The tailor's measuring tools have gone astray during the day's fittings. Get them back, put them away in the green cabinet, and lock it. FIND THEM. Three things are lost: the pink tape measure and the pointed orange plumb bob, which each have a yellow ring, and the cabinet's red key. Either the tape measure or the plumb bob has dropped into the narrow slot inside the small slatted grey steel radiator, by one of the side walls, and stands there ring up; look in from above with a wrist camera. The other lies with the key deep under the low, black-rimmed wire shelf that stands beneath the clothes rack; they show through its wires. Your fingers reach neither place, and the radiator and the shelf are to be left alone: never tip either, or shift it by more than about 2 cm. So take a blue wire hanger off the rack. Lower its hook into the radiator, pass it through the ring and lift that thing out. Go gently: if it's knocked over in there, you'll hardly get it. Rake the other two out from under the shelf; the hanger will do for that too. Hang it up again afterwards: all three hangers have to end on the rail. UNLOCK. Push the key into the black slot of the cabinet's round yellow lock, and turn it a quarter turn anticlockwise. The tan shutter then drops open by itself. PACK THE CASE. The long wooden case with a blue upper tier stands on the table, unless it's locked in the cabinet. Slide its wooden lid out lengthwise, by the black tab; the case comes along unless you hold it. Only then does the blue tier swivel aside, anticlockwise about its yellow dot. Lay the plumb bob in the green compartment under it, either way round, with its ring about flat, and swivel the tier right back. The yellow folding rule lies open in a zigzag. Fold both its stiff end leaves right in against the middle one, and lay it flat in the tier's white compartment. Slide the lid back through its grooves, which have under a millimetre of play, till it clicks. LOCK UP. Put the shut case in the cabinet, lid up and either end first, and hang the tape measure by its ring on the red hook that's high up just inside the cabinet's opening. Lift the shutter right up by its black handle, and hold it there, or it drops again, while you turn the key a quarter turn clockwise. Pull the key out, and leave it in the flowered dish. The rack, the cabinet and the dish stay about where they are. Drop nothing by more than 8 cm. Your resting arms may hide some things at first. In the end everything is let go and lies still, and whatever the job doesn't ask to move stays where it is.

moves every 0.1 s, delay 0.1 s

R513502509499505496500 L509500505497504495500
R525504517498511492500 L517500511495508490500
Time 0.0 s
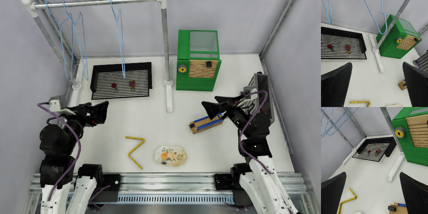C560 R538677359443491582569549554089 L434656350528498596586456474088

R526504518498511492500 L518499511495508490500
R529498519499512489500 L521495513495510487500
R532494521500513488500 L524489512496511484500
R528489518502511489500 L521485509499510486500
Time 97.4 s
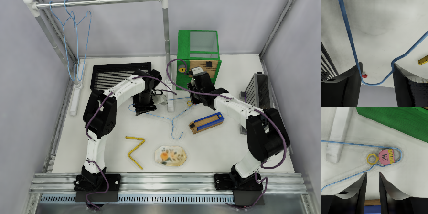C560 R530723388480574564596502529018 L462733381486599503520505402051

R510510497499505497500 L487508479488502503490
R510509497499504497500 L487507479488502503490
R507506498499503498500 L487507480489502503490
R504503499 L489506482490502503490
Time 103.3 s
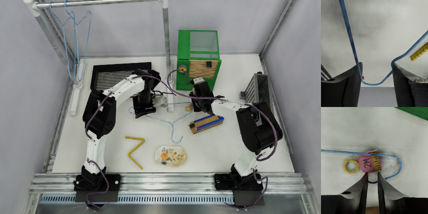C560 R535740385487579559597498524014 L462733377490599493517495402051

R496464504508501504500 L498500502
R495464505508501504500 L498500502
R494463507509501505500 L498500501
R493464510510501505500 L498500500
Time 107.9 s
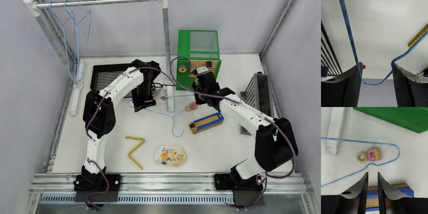C560 R534715383484575565597500524014 L463720379490599494518496402051

R499502500
R500502500
R500502500
R497488496500496498510
R494474491500492497510
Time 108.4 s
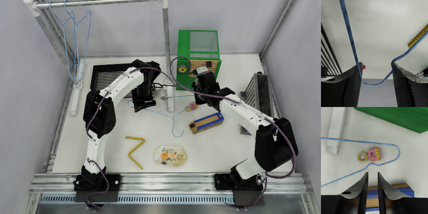C560 R534715383484575564597500524014 L463721379490599494518496402051

R492461489500489496508
R484446485503482496507 L504482503506502498490
R480441481503477494507 L508464506513505495490
R478447474502473492510 L511455510519508493490
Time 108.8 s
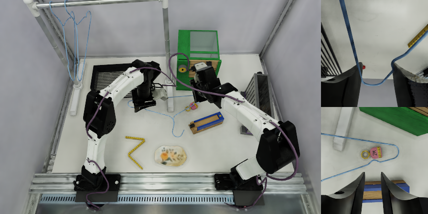C560 R531705381480575563595498532027 L463720379490599494518496402051

R479454471501471490505 L514447513525511491490
R481461469501470490507 L516447517528513490490
R482464468501469490500 L514456517528514492490
R483464468502469490507 L514468517527514494490
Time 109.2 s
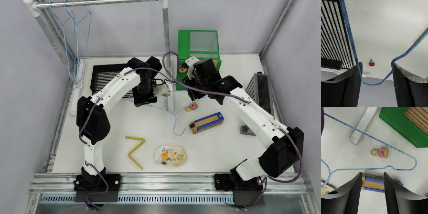C560 R525691375469574559584492554036 L467708381497599514510514401051

R483463467503469491505 L515474518527515495490
R483465466504469492506 L517473519528514494490
R485467466504469492500 L518469521530514493490
R486469465505469493505 L518466520532513493490
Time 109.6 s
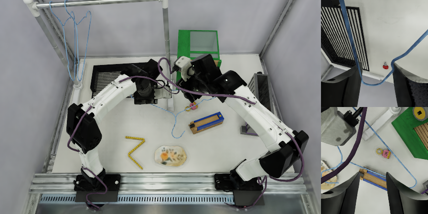C560 R520681369460575553568486572042 L470704382502595530499530405051

R486468465506468493500 L518465519533513493490
R485469465506468493506 L517464517533512493490
R485469465506468493500 L517462516534511492490
R490480474504476495500 L515460514534509492490
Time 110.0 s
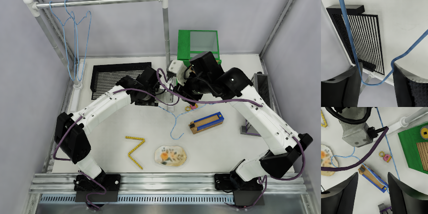C560 R515669359449574544542478588049 L474698383512585552488553416051

R494495484501484495500 L514459511535509492490
R497508492498491495500 L511458508536508491490
R497508496498494496500 L509458505536507491490
R496506498499495497500 L505456501536505490490
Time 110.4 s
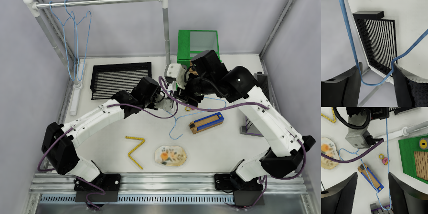C560 R514664355445574539530474592050 L476694383521570569482572433051

R495505499499496498500 L503454498537504489490
R496503499499497498500 L498455494536502488490
R497501499 L494456492534501488490
R498498499 L493458494530499488490
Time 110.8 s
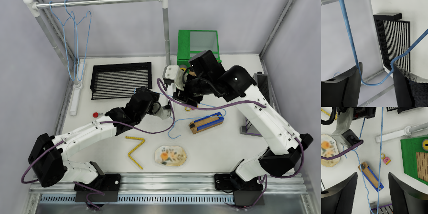C560 R514666355446576536526475593050 L476690379529550582481587454051

R499497500 L493460495526499488490
R500497500 L493464495522498489490
L493469495519498490490
L493472494517498490490
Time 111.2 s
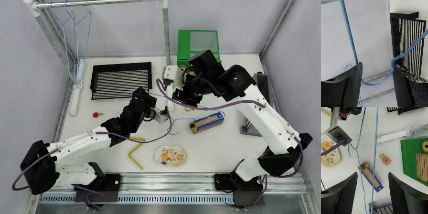C560 R513666354445576535525475593050 L474686376532533589485594471051

L492474494516498491490
L491475493515498491490
L491475493514499491490
L493477495512499491490
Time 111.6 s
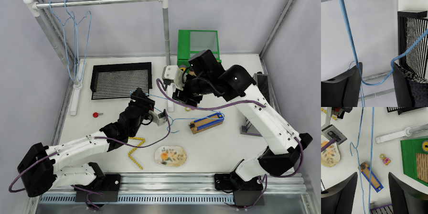C560 R513666354445576535525475593050 L473684374533525591487597479051

L494478497510499492490
L496481498508499493490
L496483498507499493490
L496485498507499494490
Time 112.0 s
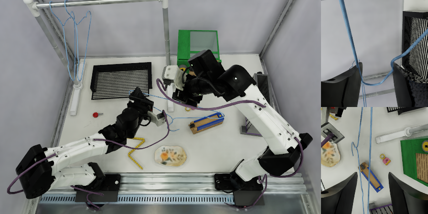C560 R513666354445576535525475593050 L472682374533520592489598483051

L496485498506499494490
L497486498506499494490
L499487499505499495490
L500491500503499496490
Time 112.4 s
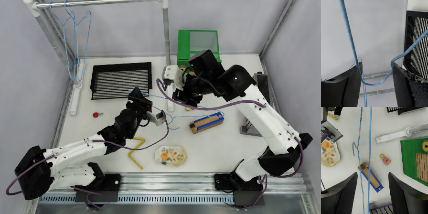C560 R513666354445576535525475593050 L472680373533516593492599486051

L500496500
hold
hold
hold
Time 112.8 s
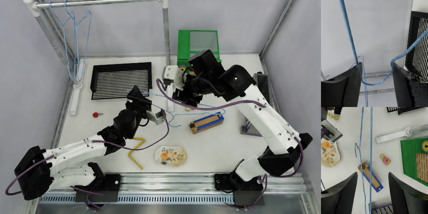C560 R513666354445576535525475593050 L471678373533513594495599489051

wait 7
R493510503498500502500
R487517506495500504500
R482523508494500505500
R481526509493500506500
R484521509495500505500
R486518509496501505500
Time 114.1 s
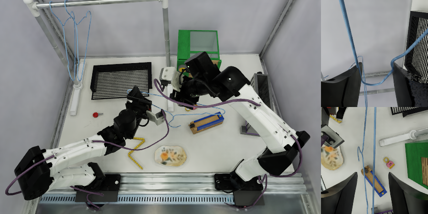C560 R510670355443576532525479595050 L471678373533513594494599488051

R487514509498501504500
R488515508498501503500
R489515508498501502500
R490516508
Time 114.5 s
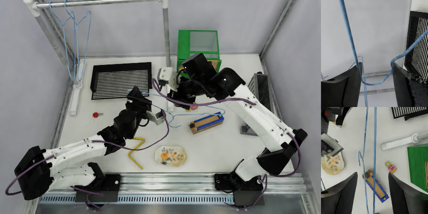C560 R507673356441575531526481595050 L471678373533513594494599488051

R490516507
R490517507
R492515505
R493513504498500501484
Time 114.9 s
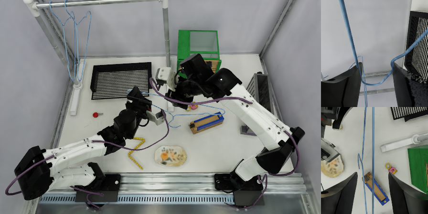C560 R506674357441574531527481595050 L471678373533513594494599488051

R495511503498500501484
R495510502498500501488
R495510502
R496510501
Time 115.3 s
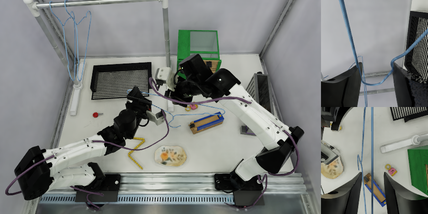C560 R505675358441574532527481594035 L471678373533513594494599488051

R497509501
R498506501
R499501501500500501488
R500499501500500500488
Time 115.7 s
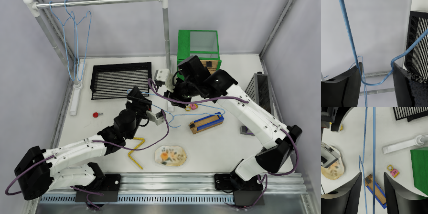C560 R504678358440575530527483595033 L471678373533513594494599488051

R501499501500500500491
hold
hold
hold
R501499500500500500478
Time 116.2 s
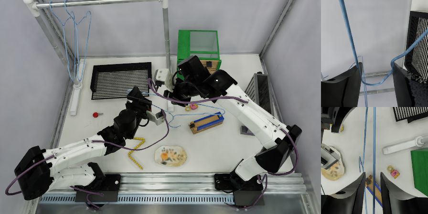C560 R504678358440574530527484595023 L471678373533513594494599488051

R501499500500500500478
R500499500500500500487
hold
hold
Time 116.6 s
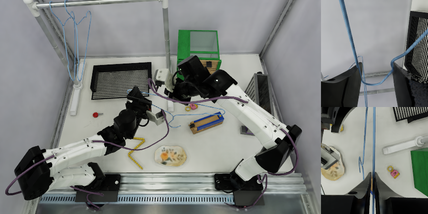C560 R504678358440574530527484595004 L471678373533513594494599488051

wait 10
L500500501500500500534
L500500501500500500534
L500501500500500500532
L500502500
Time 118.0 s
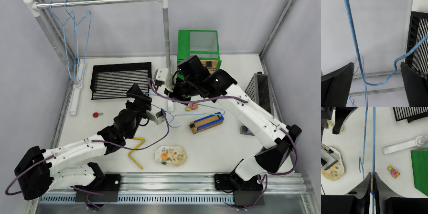C560 R504678358440574529527484595004 L472677373533513594495599488081

L500503500
L499503500
L499503500
L489502489
L479501478
L479502478
L473506473
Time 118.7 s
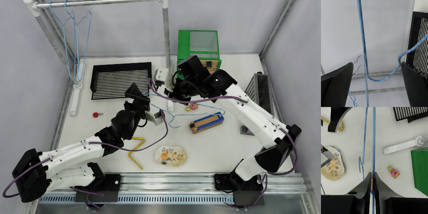C560 R504678358440574529527484595004 L470675371534510593497599490084

L471513473497499505500
L476521478495499507500
R508486502501502500497 L482520486495498507500
R515473505501505500497 L491521496495497507500
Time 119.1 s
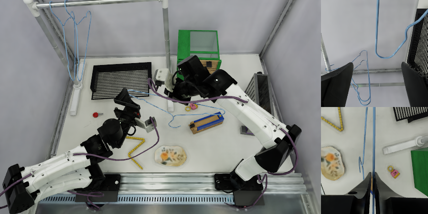C560 R504678358440574529527484595004 L463671363536506593501600493084

R520464507502507500497 L496524499495498508500
R526467511501509499497 L497522500496498507500
R531478511499511497497 L496519499496499506500
R535485513497513496497 L497516499497499505500
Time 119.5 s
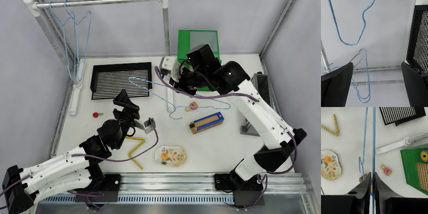C560 R507665361438570536532480593004 L462673363534509593498600491084

R538487514498515496497 L498510499498499503500
R540486514499516497497 L499504499
R540487514499516497497
R541488515499517497497
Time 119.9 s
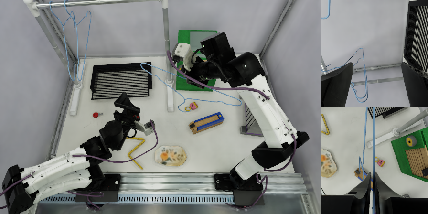C560 R517657365443569544543480588004 L461677363533513594494599488084

R542489516500518497497
R541492515499518497497
R543493515499519497497
R544493516500519497497
